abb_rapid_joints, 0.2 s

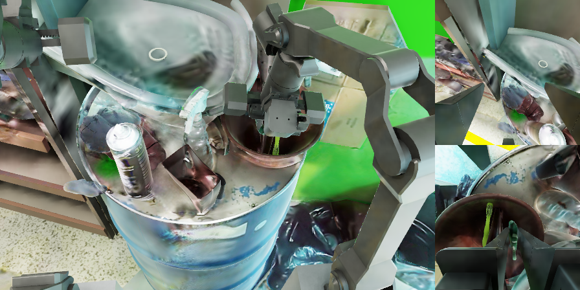R joints 14 101 77 -61 -7 -161, 325 -130 136, 5 13 -99, 8 99 14, 9. L joints 0 70 74 -43 -1 -1, 356 236 330, 77 2 -64, 3 -100 0, 86. Camera -119 10 717, 57 -6 -82, -8 -100 2
T_ROB_R: MoveAbsJ [13.8,101.1,76.8,-60.9,-6.7,-160.7], vmax, fine, tool0;
T_ROB_R: g_MoveTo 9.4;
T_ROB_L: MoveAbsJ [0.2,70.3,73.6,-43.2,-0.8,-0.8], vmax, fine, tool0;
T_ROB_L: g_MoveTo 86.0;

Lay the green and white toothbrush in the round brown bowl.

T_ROB_R: MoveAbsJ [14.0,101.2,76.7,-60.6,-6.5,-160.5], vmax, fine, tool0;
T_ROB_R: g_MoveTo 0.0;
